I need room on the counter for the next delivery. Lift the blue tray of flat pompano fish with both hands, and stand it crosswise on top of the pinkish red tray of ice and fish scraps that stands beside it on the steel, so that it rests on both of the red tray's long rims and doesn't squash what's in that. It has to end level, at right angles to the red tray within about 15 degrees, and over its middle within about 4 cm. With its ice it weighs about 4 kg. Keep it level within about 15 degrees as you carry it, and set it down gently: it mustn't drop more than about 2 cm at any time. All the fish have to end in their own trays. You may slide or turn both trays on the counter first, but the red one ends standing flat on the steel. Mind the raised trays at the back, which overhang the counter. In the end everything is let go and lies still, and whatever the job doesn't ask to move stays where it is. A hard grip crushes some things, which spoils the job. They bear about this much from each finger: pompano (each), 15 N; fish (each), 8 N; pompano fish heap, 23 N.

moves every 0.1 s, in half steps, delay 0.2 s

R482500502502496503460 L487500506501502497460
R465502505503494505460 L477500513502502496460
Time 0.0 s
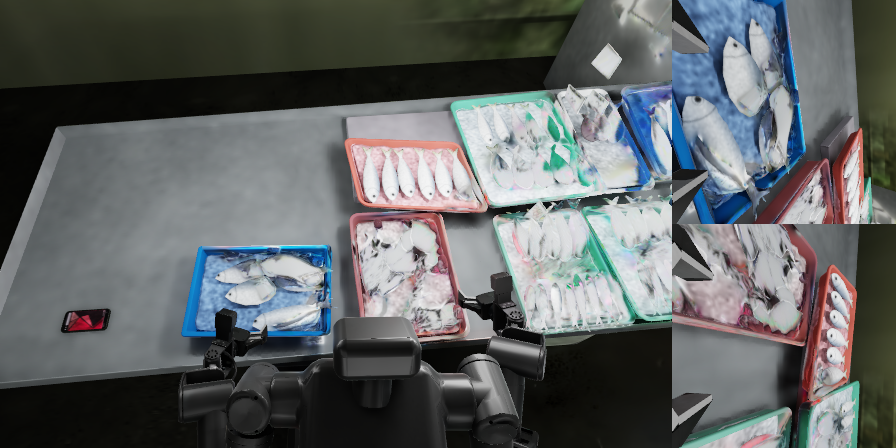C559 R599789376482558579597499523107e590780259 L434791353524559577596497472107e438760230

R444506506504490509460 L460498522502502496460e449498517
R432504510505488511460 L455496526503506493460e437494521
R427506510503490515470e496500498 L445500525501504494470
R427506510501492516483e499500498 L446500527501502490483
R433506509500492514495 L449496527501500487495
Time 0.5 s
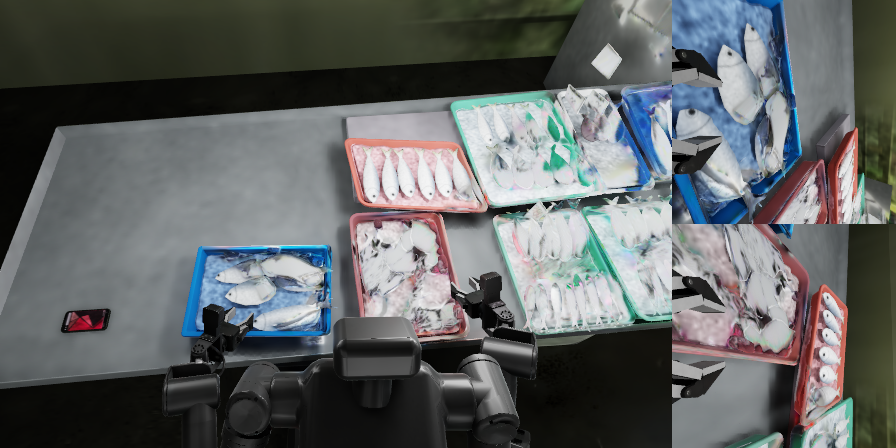C559 R585789378470552580595507531041e587781259 L426791357530556577595492468041e430760235

R427506510501492516500 L446496527500500486500
R426504511501494519500 L449498527500500483500e460506537
R427504510499494520500e489506512 L447498529500496483500e462506537
R429504512496496519500e495506513 L446498527499496481500
R433506511495496518500 L449496527500498478500
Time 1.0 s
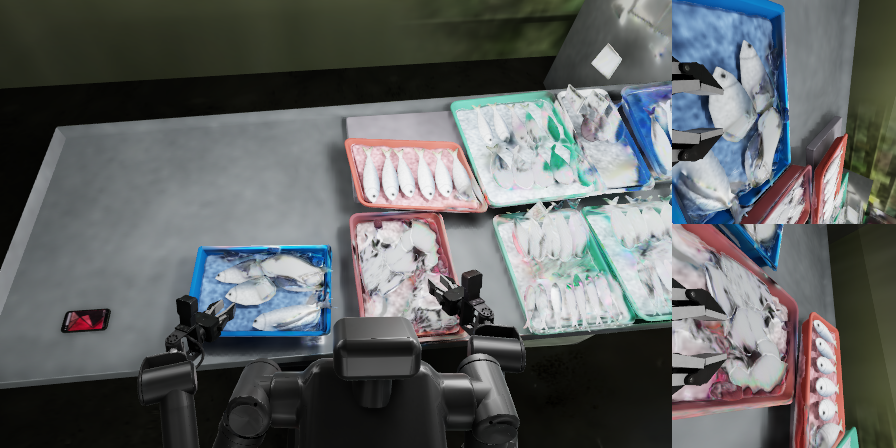C559 R567790381458546578591521536037e582783261 L413791364539551577592478468036e420763245

R427504510495496521500 L447496529500496478500
R427504510495498521500 L449496527500494478500
R427502510492498520500e481508522 L450496529499494477500
R427504510492496520500e488508522 L450496529499494477500
R433506511491496518500 L450496529500494476500
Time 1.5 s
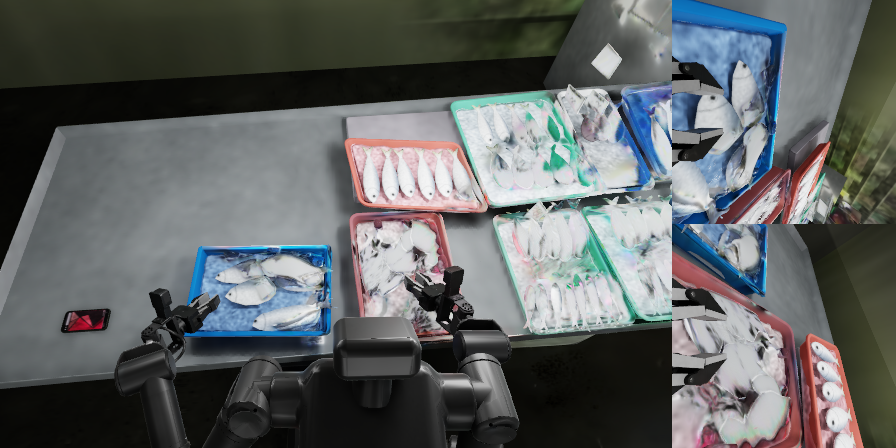C559 R548790383449542575585539537037e576785265 L401791370546544577587459472036e413765255

R427504510489498519500 L451498528499494474500
R426500511488500518500 L451498528498492475500
R429506512487498516500 L451496528500492476500
R429506512485498517500 L451498528500492476500
R430504511484498516500 L451500528498490475500
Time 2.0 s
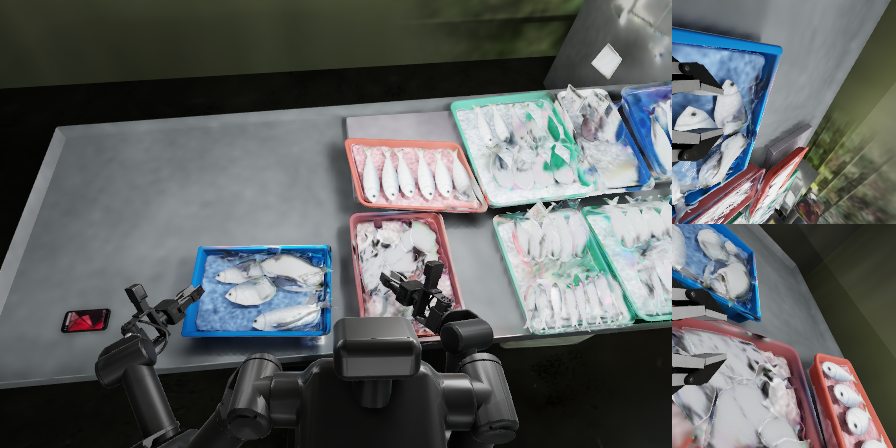C559 R531792386441541570577555533037e572786272 L388790377550533580577440477036e407765267

R430504511483498514500 L451496528498490475500
R430504514482498512500 L451496528498488475500
R429508512481498511500 L452500530498488475500
R430512511481498511500e502502539 L452504530498488475500
R457508505488498508500e517500525 L473502518499492484500
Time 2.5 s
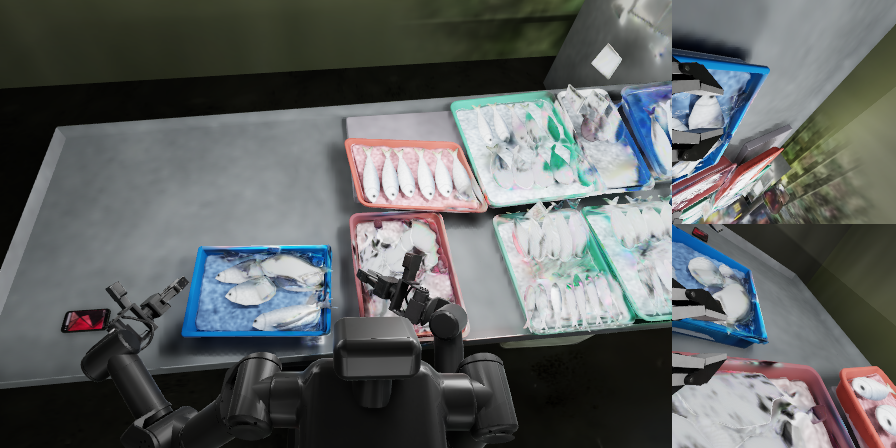C559 R513793389435544562569569523037e570787281 L376790384548524584563424485036e402763279

R468518502487500502500 L482510512496494483500
R465526502480502499500 L480520513491494480500
R457520500481500501500e496500529 L478520515492494481500
R476512504490500499500e517498522 L490508509498498489500
R484516501490500499500 L496510505496498491500
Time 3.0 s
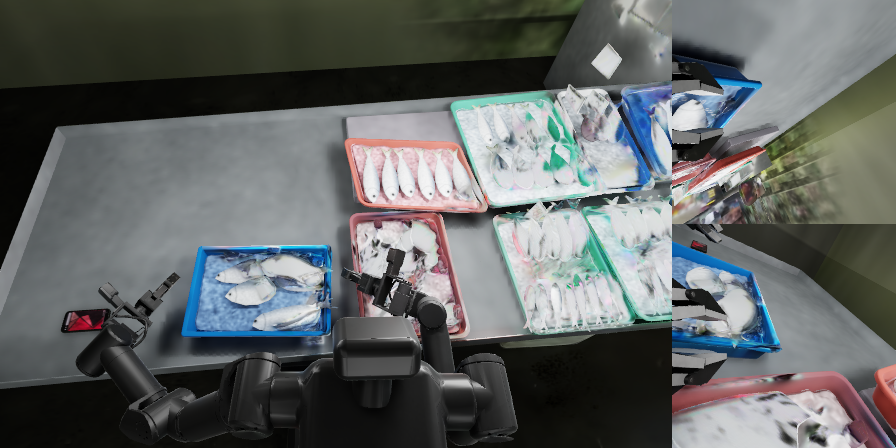C559 R503797390434551556566574511037e570787288 L369794387547521586550414493036e399761287

R486520500490500499500 L497514502495496489500
R483516500491500501500e516498516 L497516502495496489500
R487514499490500499500e529498519 L499512503496498491500
R492514498493500497500 L499508503498500494500
R490510499494500499500 L498506504498500494500
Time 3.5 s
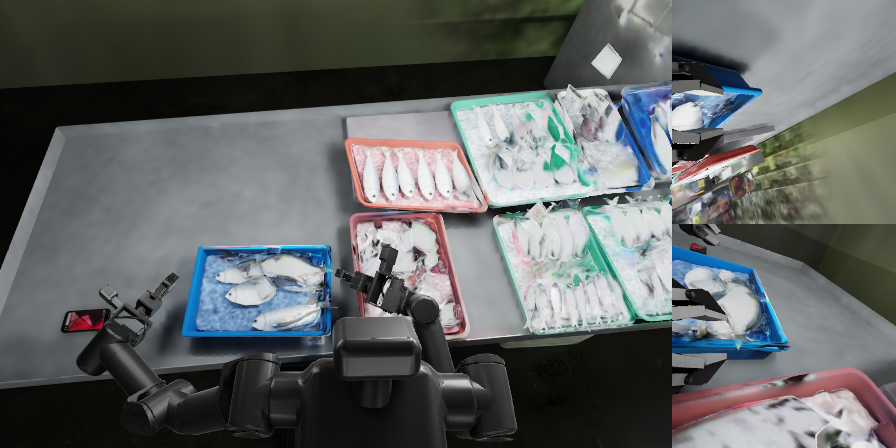C559 R499801390435555552567575504037e573787292 L368798388546520586543410498036e398759292

R492510498e524496515 L497508502498498494500
R490508499496500501500e534496518 L498506501498498494500
R493514497494500499500 L500508500
R493508497 L499506503498500497500
R497504499e519496514
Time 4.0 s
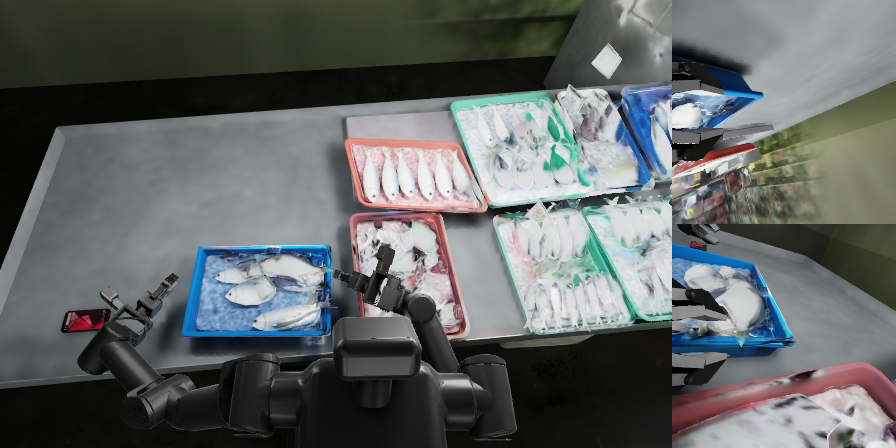C559 R497803390435558550567575501037e577786295 L368799388547519586538408500036e398758294

Re521496513
R500504500
hold
hold
hold
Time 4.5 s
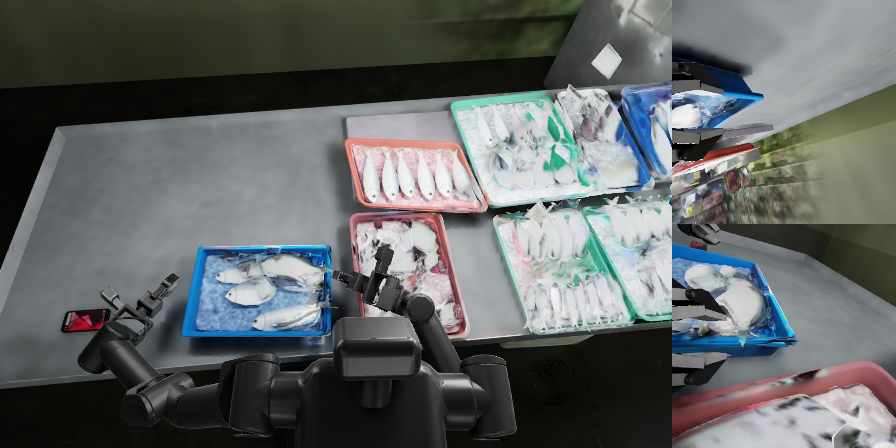C559 R497803390435558549566575500037e580786296 L368800388547519586538407500036e397758295

hold
R489514498 L502522499
R477526498 L502544496
R481520496e517494515 L503534498
R483516497e526492521 L514526500
R483520500 L520524501
R478520496 L522528497
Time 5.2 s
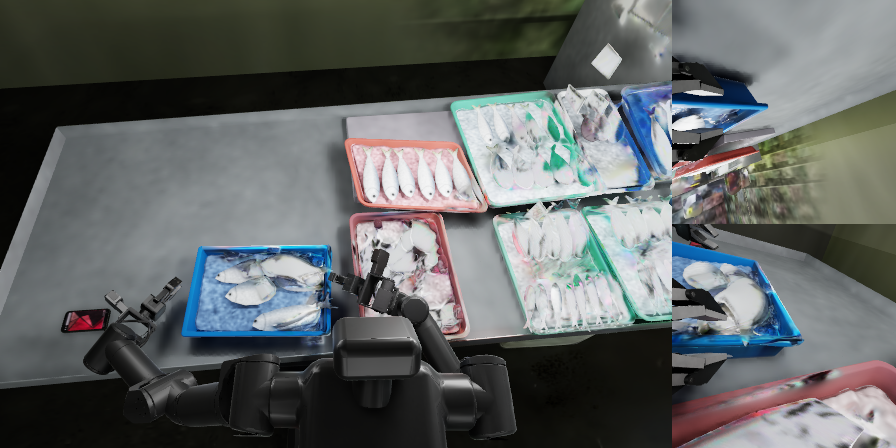C559 R494808390435558550566575500037e580786297 L369806388547519586538407500036e398759297

R489510498 L511514498
R490506499e519492521 L509506499
R490506499e523492523 L513506501
R492510498 L516508499
R490508499 L513506498
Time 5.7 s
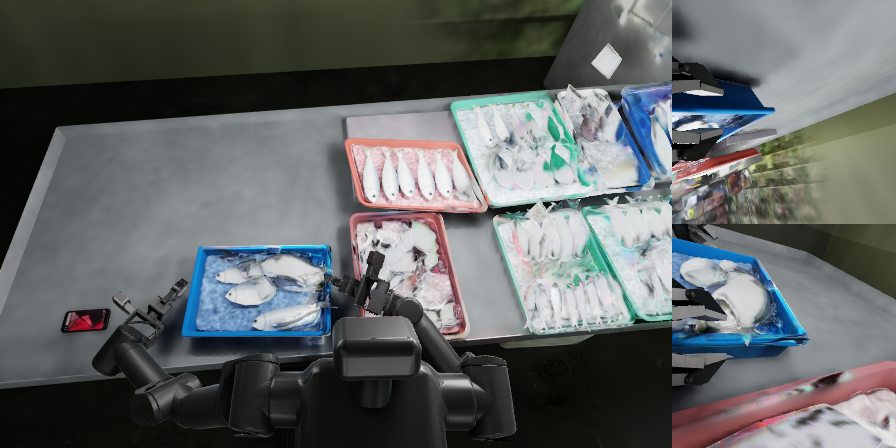C559 R491811390435558550567575500037e583785300 L373810388547519586538407500036e401762295

R493506500 L511504498
R493506500e511494517 L511504498
R492508498e515492519 L511506498
R494508499 L509506499
R496508498 L506504498
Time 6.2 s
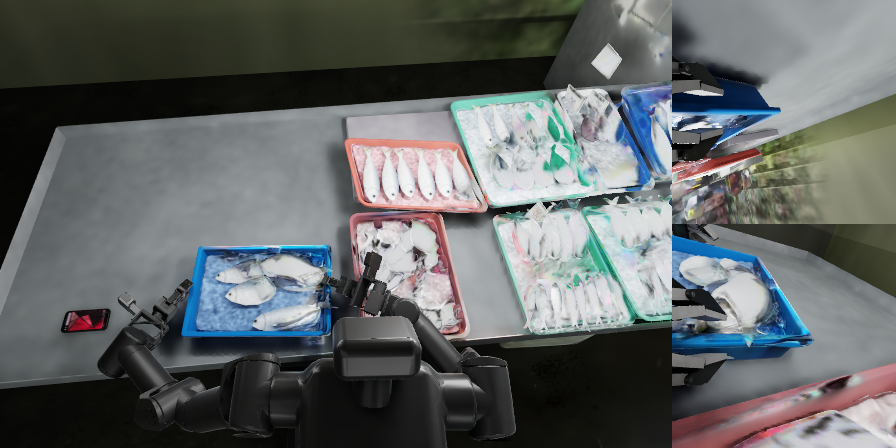C559 R488812390435558550566575500037e584784302 L376811388547519586538407500036e402764293

R499506498
R501506497
R501506497
R502506499e504498507
R501504497e504498507
R502504499
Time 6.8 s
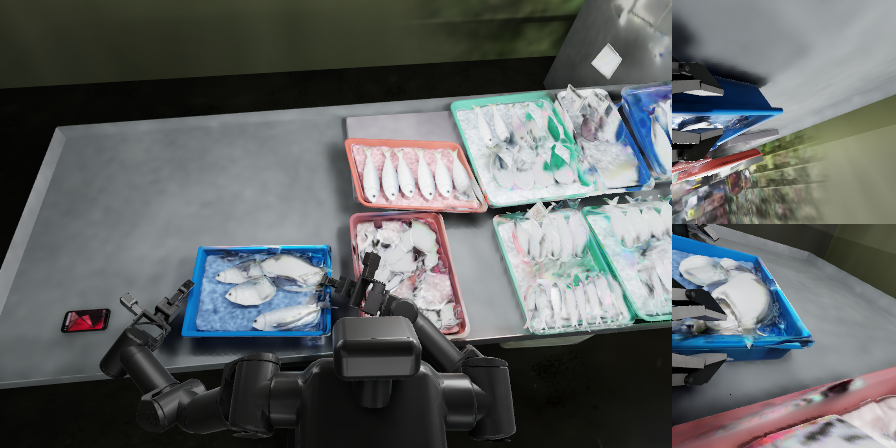C559 R488812390435557550566575500037e585783304 L377811388547519586538407500036e403765292

R502504499
R502504499
R502504499498498497463 L502500499500500500464
R501504497498498494463 L504502499500498500464
R498500501501500494476 L504500499500498500477
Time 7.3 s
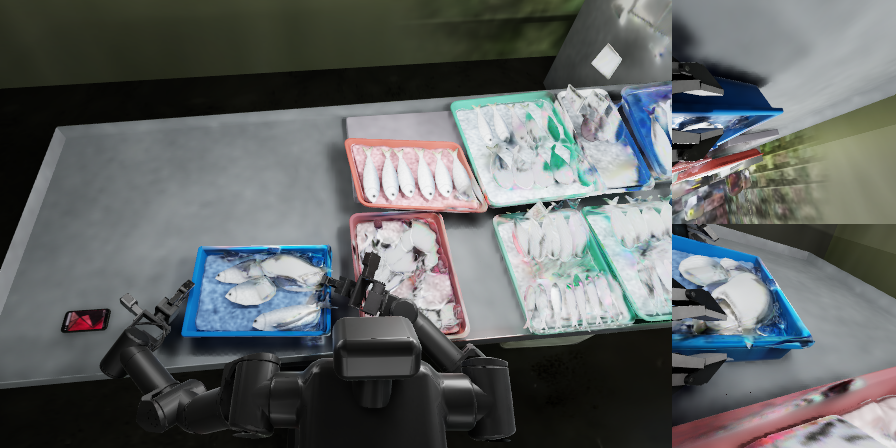C559 R488812390435559548567574500022e586783305 L377811388546519587538407500017e403765292

R496500501501500494481 L506500498500500500491
R493494500499500496481e507494517 L509496499500502500491
R491490501501500497481e509492520 L512492499500502500490
R490486499 L512488499
R490480499502500503490 L513484501
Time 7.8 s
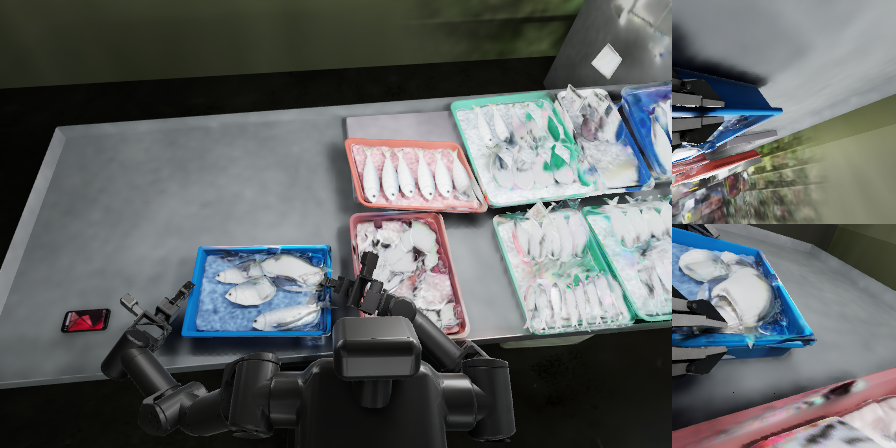C559 R488813390438561549570571499020e586783306 L377811388545520587539408501011e404766291

R487476499 L514478503
R486470500500498507490 L512474504504502495490
R484464498501498509490e507494514 L511468505507502496490
R483458500503498508490e508492516 L508462509508504497490
R478450500505498514490 L505456511508504497490
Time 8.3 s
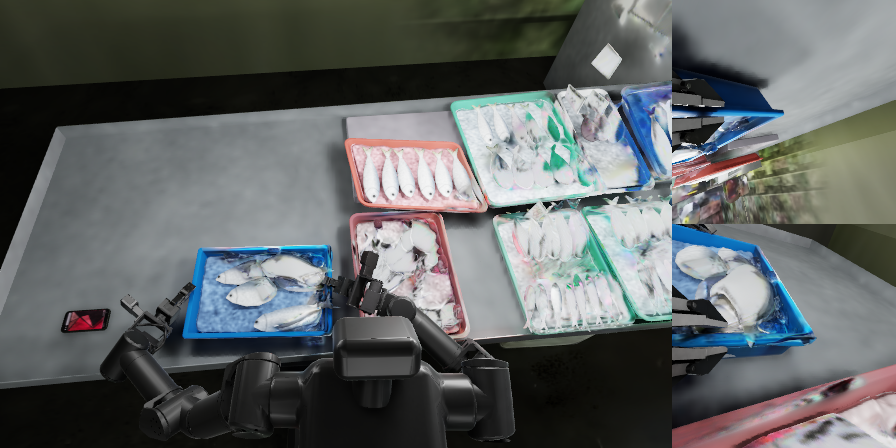C559 R489813390439563548571571497021e587782307 L378811386545523587539408504011e405767289

R477442501506498523490 L502450513509502499490
R475434502505498533490 L500444514511502498490
R475428502506496537490 L500442514511502498490
R478422503507498539490 L502436513511502498490
R478414503509498538490 L502428513513502498491
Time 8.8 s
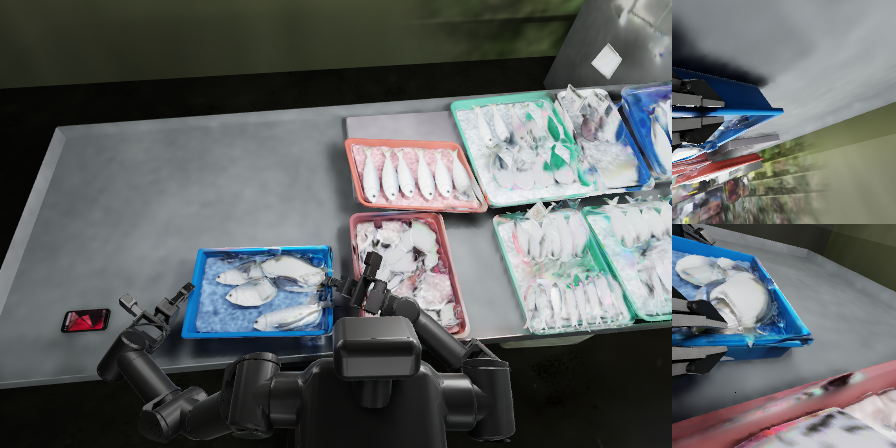C559 R489810389432556548562578496019e590782306 L378809385545525586539408506010e405767288

R478404503510498539490 L500424514513502498491
R478400503508498540490 L500422514512502497491
R479396502508496540490 L500418514511502498491
R482394502510496539486 L501412516512502499491
R482390502511498538487 L501406516514504500491e484482494
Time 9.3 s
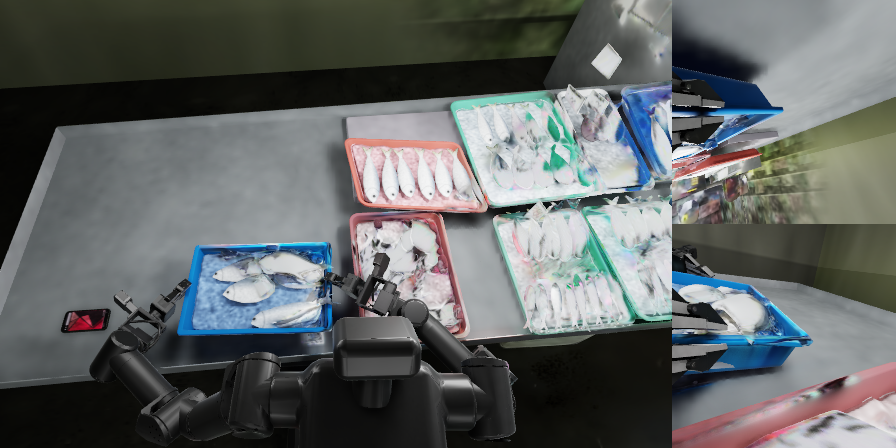C559 R489802389422539548542591495014e592782302 L377800385545525586538408507010e404766287

R483388500510498537488 L501408516514504500491e479478490
R482390498509496528489 L502416511512502499491
R483392500510496518490 L503420508509502499491
R483392500510496515490 L502418511512502499491e485482496
R481392501512496514490 L502414513514502500491e480478492
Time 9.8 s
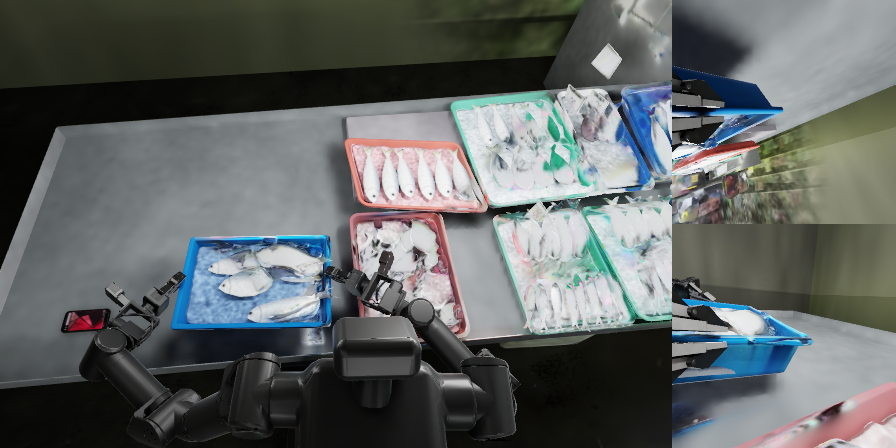C559 R489791389417527549528596494011e593782300 L377788386545525586538408507010e401763285

R481410501512496514490 L504436509512504499491
R482430498511496512490 L504458507509504499491
R483438497511498512490 L504464507509504499491
R484438498509498513490 L506464508511502498491
R484438498509496513490 L506464508511502498491
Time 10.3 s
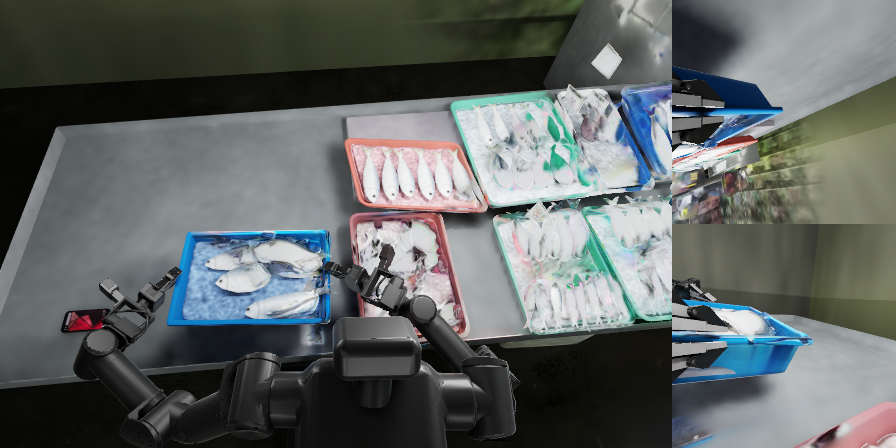C559 R489785390417526549527596495011e593782301 L377782386545524586538408506010e400762284

R483440497509496513490 L506462508512502499491
R483440497509496510490 L506460508512504499491
R483440497509496510490 L506460508512504499491
R483440497509496513490 L506460508511504498491
R483440497509496513490 L504460509511502498491
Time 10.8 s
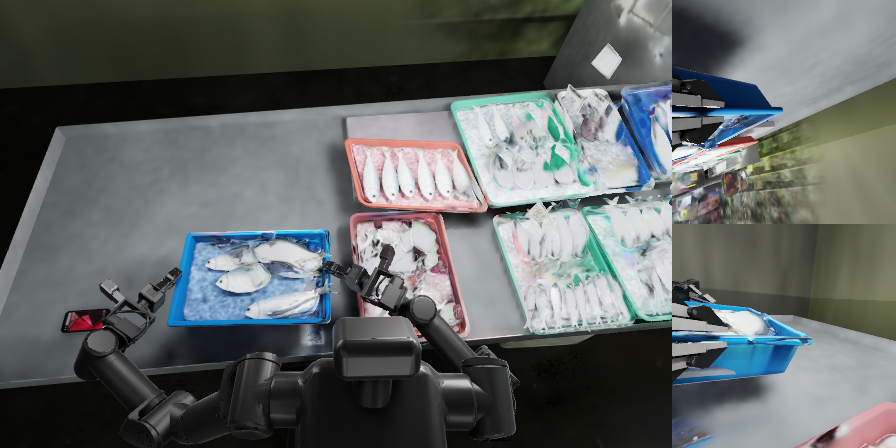C559 R489784390417526549527596495010e593782301 L377783386545524586538408506010e400762284

R483440497511496512490 L505460511511502498491
R483440497511496512490 L505458511512502499491
R483440497509496513490 L505458511513504498491
R483440497509496513490 L505456511513504498491
R483440497511496512490 L506458508511502498491
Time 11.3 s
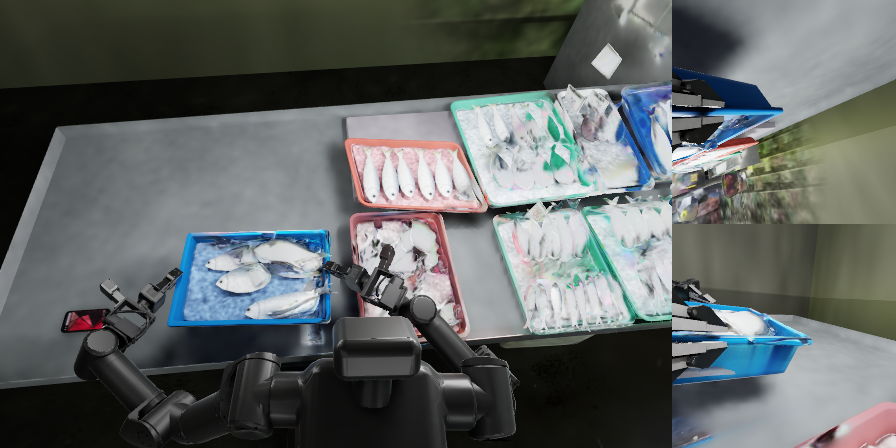C559 R489784390417526549527596495010e593782301 L377783386545524586538408506010e400762284

R483440497511496512490 L506460508511502498491
R483440497509496513490 L504458509512502499491
R483440497509496513490 L505456511512504499491
R483440497509496513490 L505458511512504499491
R483440497511496512490 L505458511513504498491
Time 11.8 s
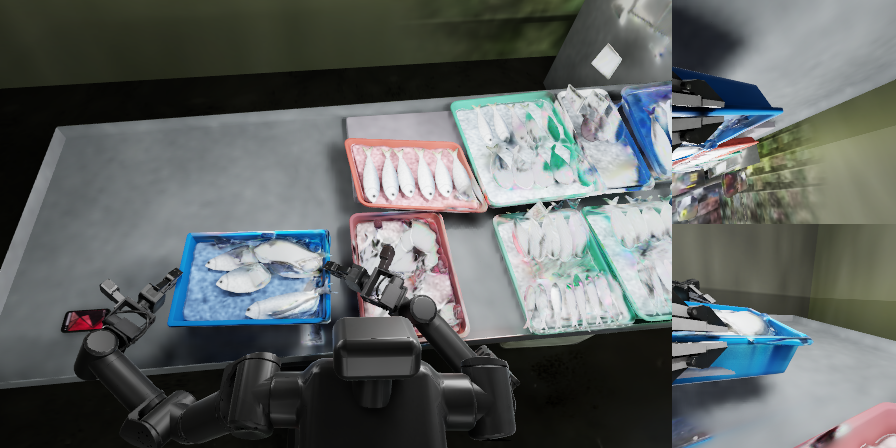C559 R489784390417526549527596495010e593782301 L377783386545525586538408506010e400762284

R483442497511496512490 L507460510513502498491
R483442497509496513490 L506460508511502498491
R483442497508496512490 L506460508511502498491
R483442497508496512490 L506458508512504499491
R483442497511496512491 L505458511512504499491
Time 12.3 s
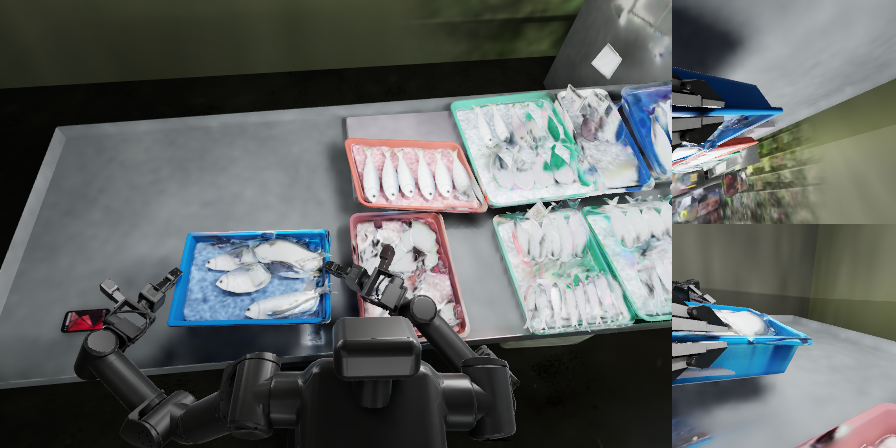C559 R489784390417525549526596495010e593782301 L377783386545524586538408506010e400762284

R483440497511496512491 L505458511511504498491
R483442497511496512490 L507458510511502498491
R483442497508496512491 L507458510513502498491
R483442497508496512490 L505456511513504498491
R483442497509496513491 L507456510513504498491
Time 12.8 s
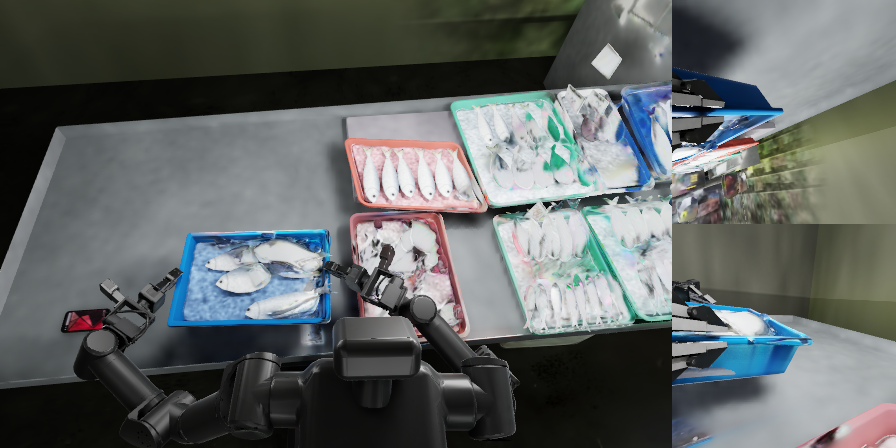C559 R489784390417525549527596495010e593782301 L377783386545524586538408506010e400761284

R483442497511496512491 L507460510511504498491
R483442497511496512491 L506460508511502498491
R483442497509496510490 L506460508512502499491
R483442497508496512491 L507458510513504498491
R483442497508496512491 L507458510513504498491
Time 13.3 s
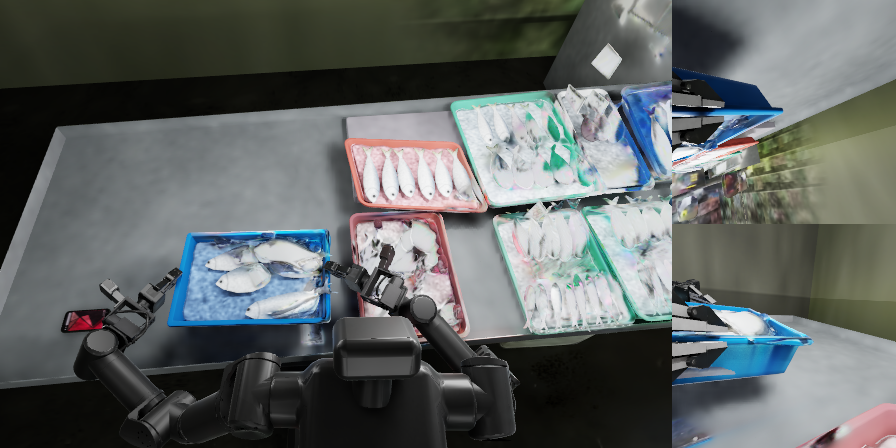C559 R489784390417525549527596495010e593782301 L377783386545525586538408506010e400761284

R483442497511496512490 L507458510511504498491
R483442497511496512491 L507460510511502498491
R483442497509496513491 L505460511511502498491
R483442497508496512491 L505458511512504499491
R483442497508496512491 L507456510513504498491
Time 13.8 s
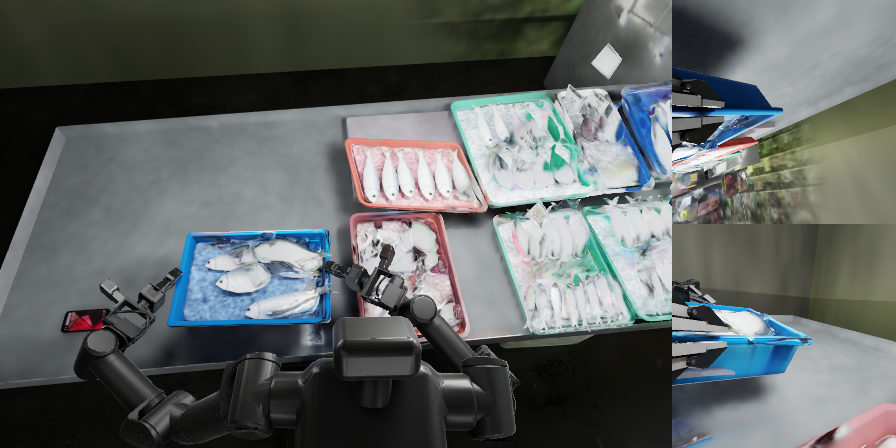C559 R489784390417525549527596495010e593782301 L377783386545525586538408507010e400762284

R483442497511496512491 L507456510513504498491
R483442497511498512491 L507458510511502498491
R483444497509496510491 L507460510511502498491
R482444495508496512491 L507458510513504498491
R482442495509496513491 L505456511513504498491
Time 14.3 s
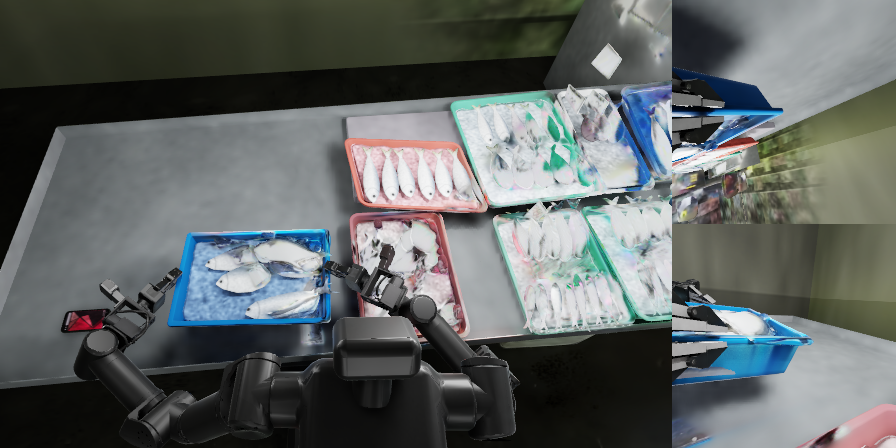C559 R489784390417525549527596495010e593782301 L377783386544525586538408507010e400761284

R482442495509496513490 L507458510512504499491
R482442495508496512491 L507458510512504499491
R482442495508496512490 L506458508512502499491
R488436496509496513490 L509452510511502498491
R491428497511496512490 L512444511512504497491
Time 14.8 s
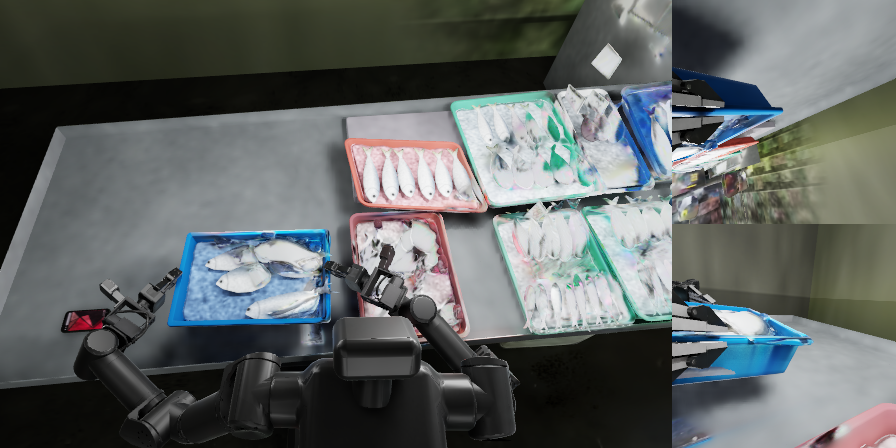C559 R489784390417526549527596495010e593782301 L377783386545525586539408506010e400762284

R503422498511496512490 L525438512513504498491e497496488
R513422498511496512491 L536438514513504498491e500500478
R527428501509496510491 L551448511512504499491
R536434500509496510491 L558458511509504499491
R543438500509496510491 L566458511511504498491e517516472
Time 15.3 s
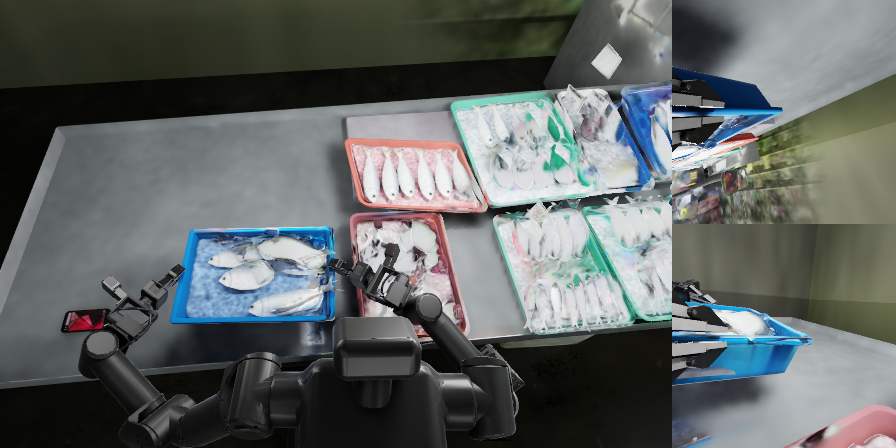C559 R494780391417525549526596495010e597780301 L382779387544524586539408506010e401763281

R547438502511496512491 L568452512513504498491e515512466
R551442504511496512491 L573462509511504498491
R551446504509496510491 L573468509509504499491
R549446505509496510491 L572464510511502498491
R551448507509496510491 L573460511512502497491
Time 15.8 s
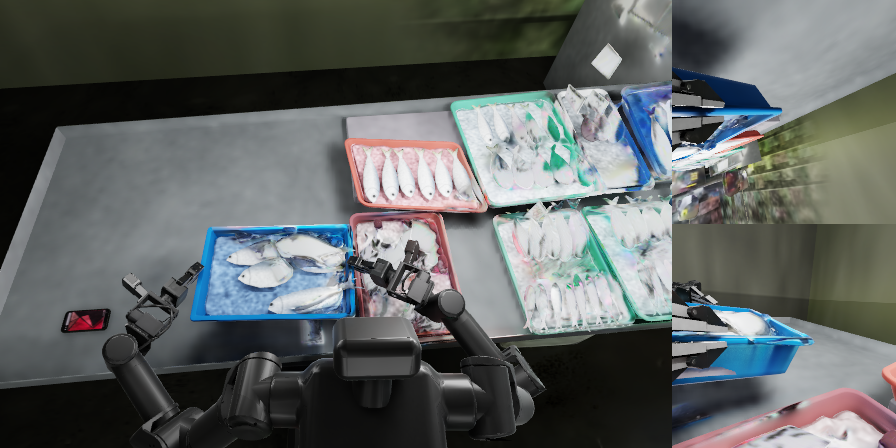C559 R510779392416525548526596495010e608776299 L397778389544525586539408506010e408769275

R552450509509496510491e528482495 L574462510512502497491e529520483
R552454509508498509491e525482495 L576462509511504498491e528518484
R552454509507498510491 L575464507511504498491
R553454510508496512491 L577464506511504498491
R554454512509496510491 L578464508509502496491
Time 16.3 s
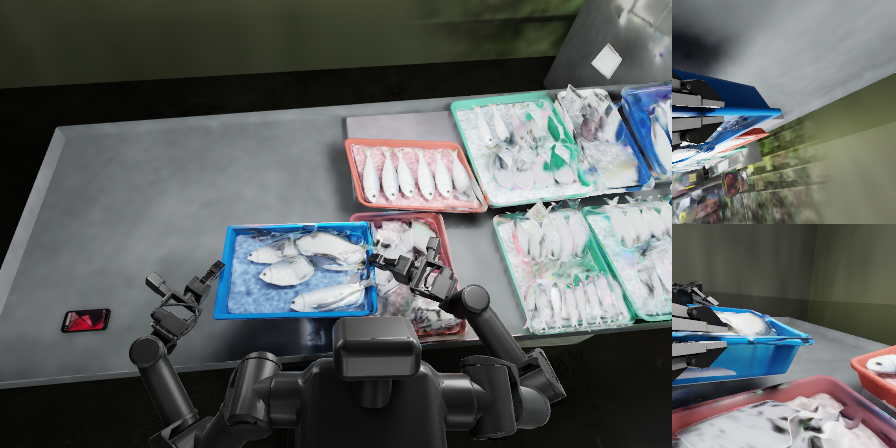C559 R527779394415524547526597496010e617769297 L414778390543524587539408506010e418775271

R553454510508498509491 L578464508509502496491
R553454510508498509491 L577464506511504495491
R552456513509496510491 L577462506512504497491
R552456513508496509491 L578464508511502498491
R553454515508496509491 L578464508511502498491e522506485
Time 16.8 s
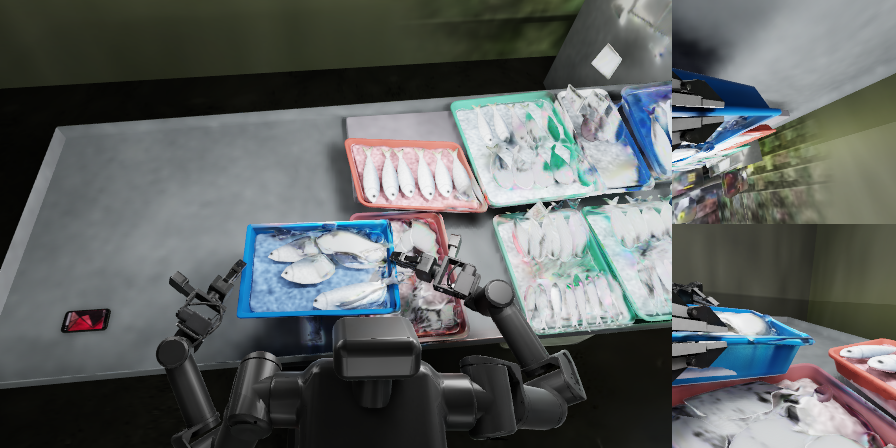C559 R542780395415524546525597497010e624763296 L429778391542524588539408506010e427780269

R553450515509498510491 L578464508511504498491e512500482
R554448516509498510491 L580466504509504496491
R554450516509498510491 L581468506509504496491
R554448519509498510491e509484513 L579466507509504496491e512502489
R554446519509498510491e507486514 L578464508509504496491e499496488
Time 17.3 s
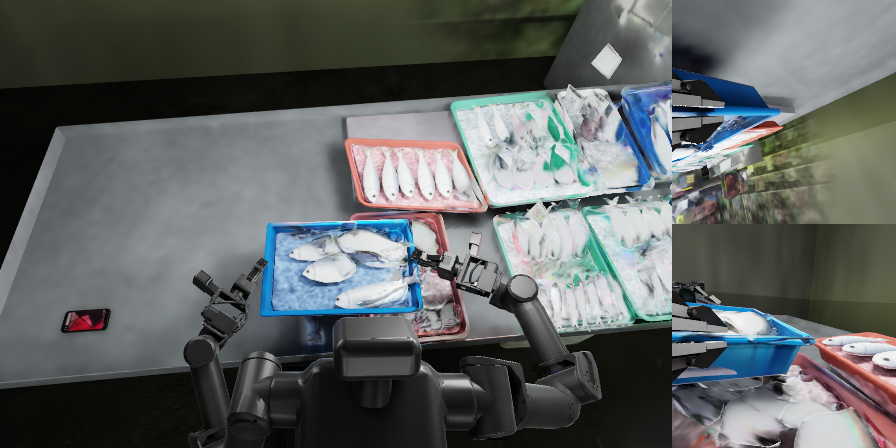C559 R558781397414525545526597496010e629757297 L445779392541524588539408507010e434782265

R554446519509498510491 L581466506509504496491
R555448521511500509491 L583468505509504496491
R555446521511500509491 L581464506509504496491e502500499
R555444521511500509491 L582460507511504495491e487496502
R555444521511498509491 L583462505509506496491
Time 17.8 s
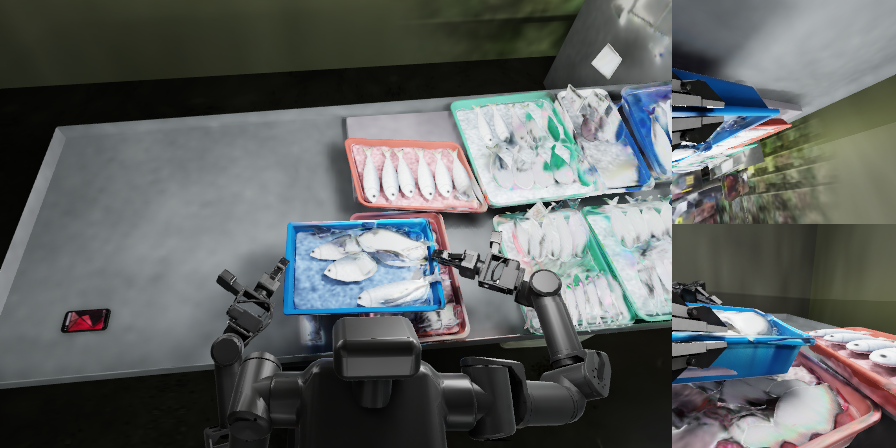C559 R575782398414525544526597496010e632753300 L462779394539524589539408507009e440783264

R555446521509500510491 L583466505509506496491
R553444522511500512491 L582460507511504495491
R553444522512500511491 L580456508511504495491e495504518
R553444522511500509491 L580454508511504495491e481502522
R553444522511498509491 L582458507511506495491
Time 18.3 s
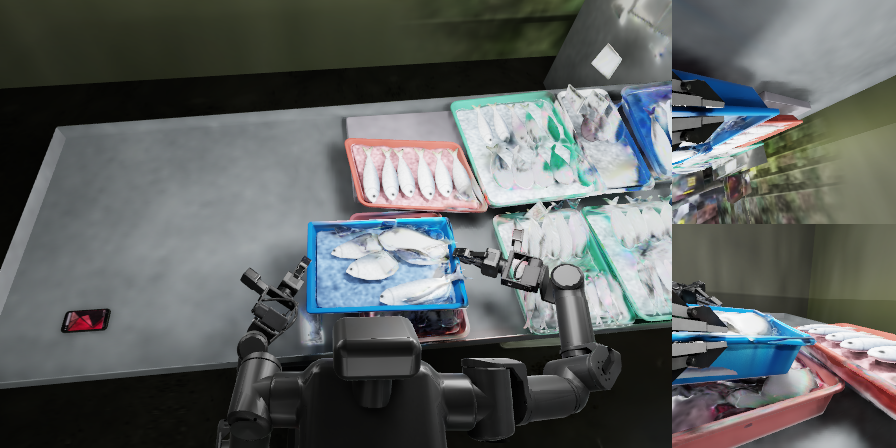C559 R592782400414525544526597495010e633747306 L479781395539525588540409508009e442784265

R553446522512500511491e509458535 L582458507510506493491
R546456525512500511491e507462532 L573472509510504493491e507508524
R539472522513498508491 L568486507510504493491e494504523
R516470520510498508491 L546484503509504496492
R499472520511500509491 L528486503511504495491
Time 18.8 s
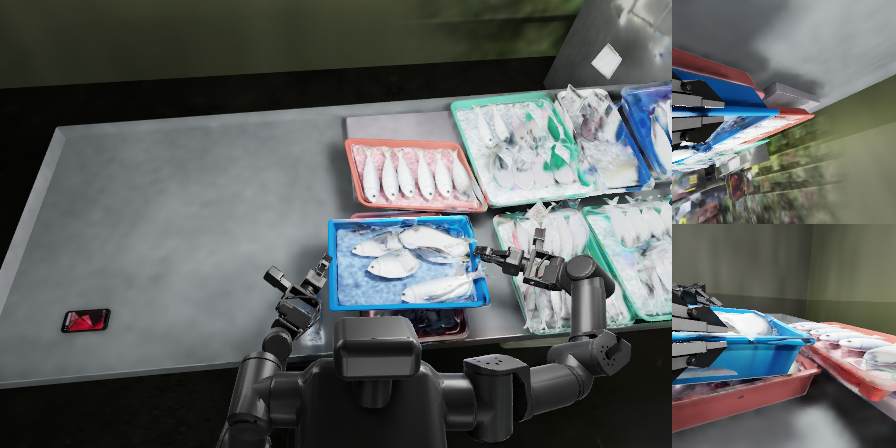C559 R606785401414525544526597496010e634743311 L493783396540525588540409507009e441785268

R490476521513498513491 L519488507513502494492e479498512
R490476517512498511491 L517488503508502494492e472496516
R488474515511498509491 L516486502508504494492
R488476518511500509491e500490507 L514486503508504494492
R487474516508500509491e502490506 L514486503507504496492
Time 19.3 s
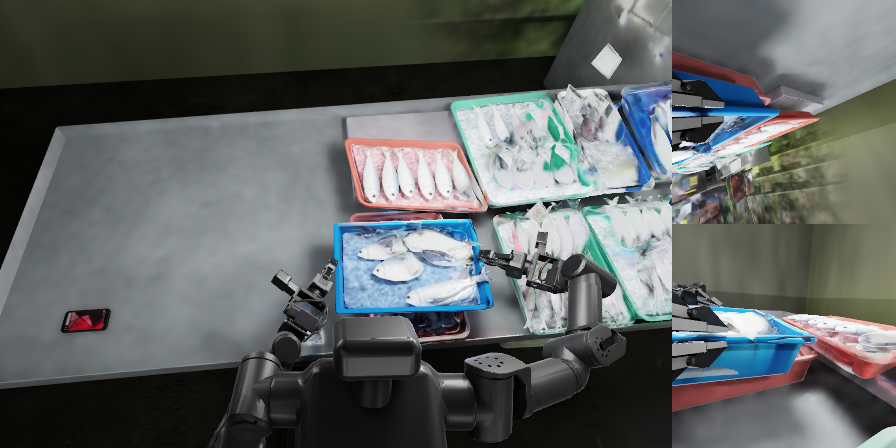C559 R608789401414524544525597497010e632742315 L495788396540523589540408506009e438784269

R489476512507498507491 L513486501507504496491e483498511
R491478511510498508491 L512490499505504497491e479496512
R491482511509498506491 L512494499503504498491
R492484510506498506491 L510494501
R492488510505498504491 L510498501
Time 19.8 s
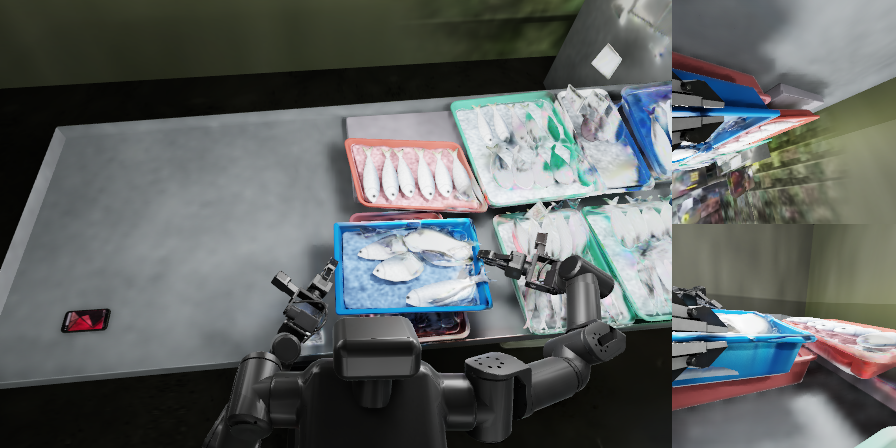C559 R608790401413521545523597498009e632742315 L495789396541521589539408504009e435783270

R494490509505500504492 L510502501
R494494509 L509506499
R494498509 L509508499e488498508
R493496507 L509506499e488498508
R493496507 L509506499
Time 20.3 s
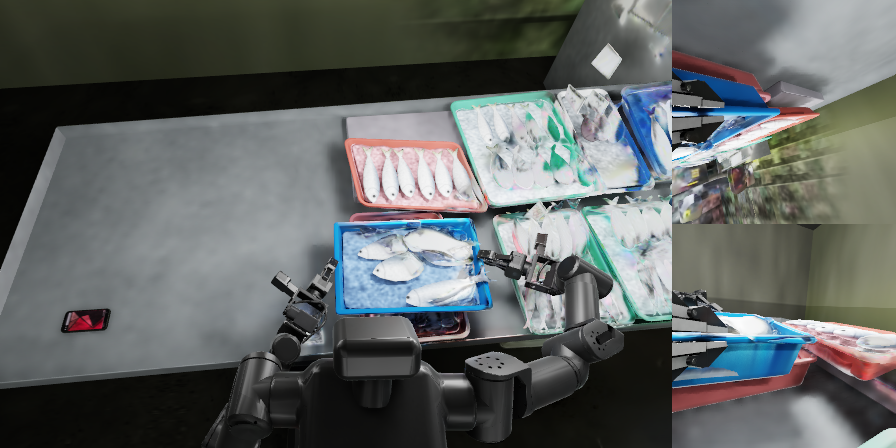C559 R608790401413519545520598499009e632742316 L495789397541519589537407502009e435783270

R493496507 L509506499
R493496507 L509506499
R493496507 L509506499
R493496507 L509506499
R493496507 L509506499
R493496507 L509506499
R498494504504498499537 L505504497500502500537
R501494502504498499537 L501502494500502500537
R508488502502498499529 L489496495500500500529
R517482503502500499510 L481490496500500500510
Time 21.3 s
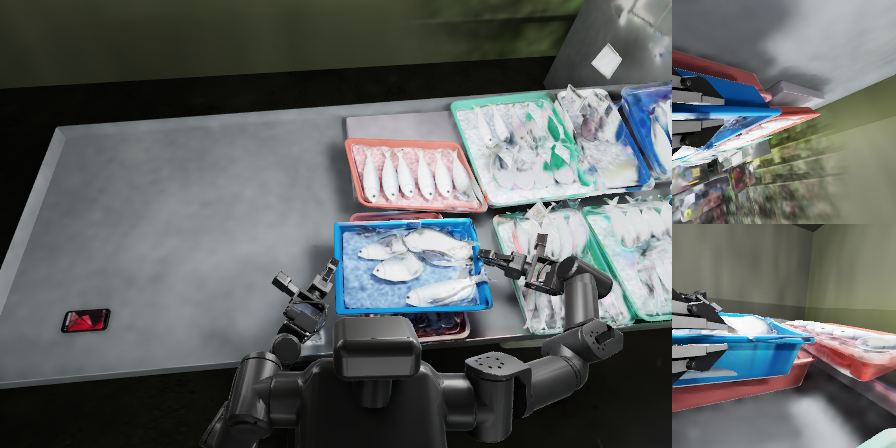C559 R608790401412518545520598500035e632742317 L495789396542519589537407502035e433783271

R533470506 L463478496
R547466505 L450470497
R542464508 L454472500
R532470508 L463480499
R514482507 L482490498
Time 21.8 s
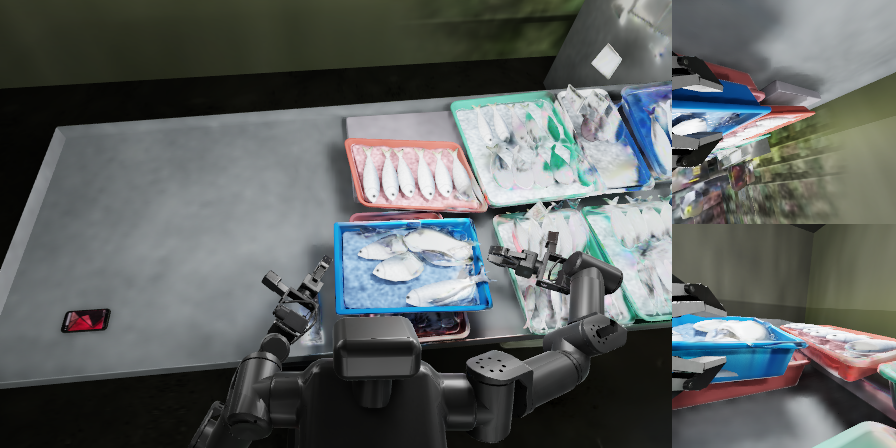C559 R617785401413519545521598500044e631739320 L487784396542519589537407502044e427780269

R500492507 L493496500
R495496503
R497494502
R497494502
R497494502
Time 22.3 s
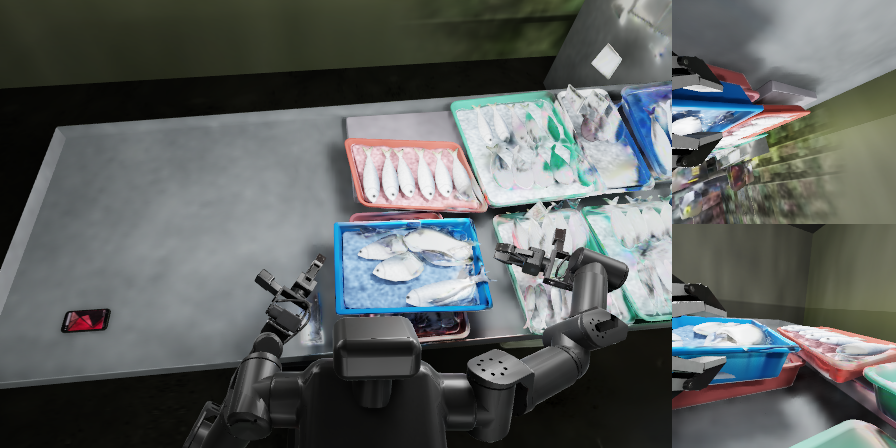C559 R619783402413519545521598500044e631737322 L484783395542519589537407502044e425779269

R498496501
hold
hold
hold
hold
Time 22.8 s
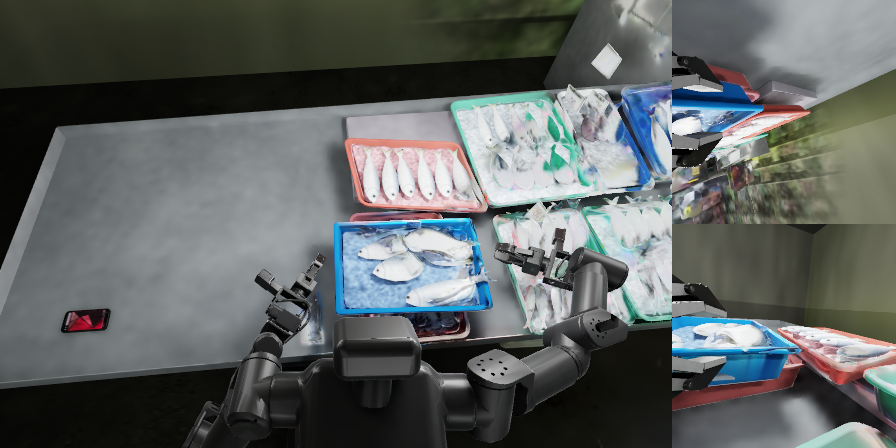C559 R618783402412518545521598500044e631736322 L484782395542519589537407502044e425779269

hold
hold
hold
hold
hold
